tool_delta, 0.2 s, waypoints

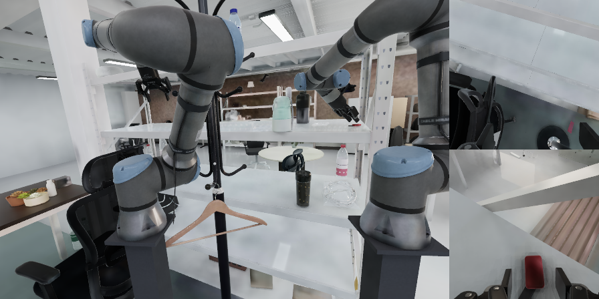R 661 125 1081, 69 72 9, 14 0 -99, 48. L -303 -34 987, 6 88 47, 99 -1 -12, 87. Camera 588, -1 21 98, 100 7 0

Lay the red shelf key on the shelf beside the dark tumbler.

R500501508500500500501
